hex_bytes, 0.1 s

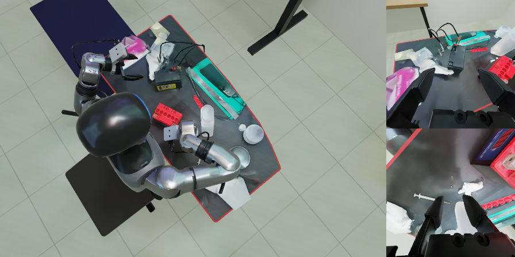R -18 840 168, -3 100 -1, -7 1 100, 36. L -212 733 420, 79 57 23, 32 -5 -95, 82. Camera 905, 0 97 24, 100 0 0

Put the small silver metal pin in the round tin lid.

8067F581681280A7F7ADA800800800800800800000
